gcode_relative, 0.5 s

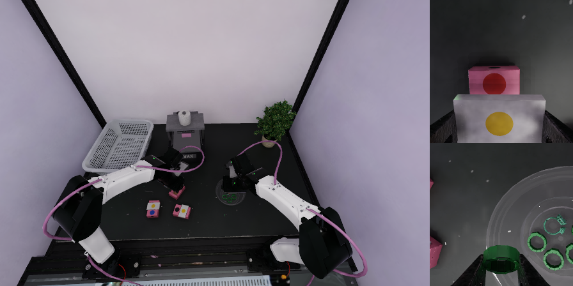R 266 -133 108, 30 42 -86, 16 -91 -39, 21. L 303 88 71, 22 -17 -96, -55 -84 3, 53. Camera -113 -54 847, 65 -4 -76, -4 -100 2

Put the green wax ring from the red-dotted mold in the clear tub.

T1 G91 G1 X6.5 Y-12.7 Z-25.3 A-7.4 B3.5 C-7.1 S15.8
T2 G91 G1 X-0.4 Y0.1 Z0.0 A-0.1 B0.0 C-0.2 S46.8
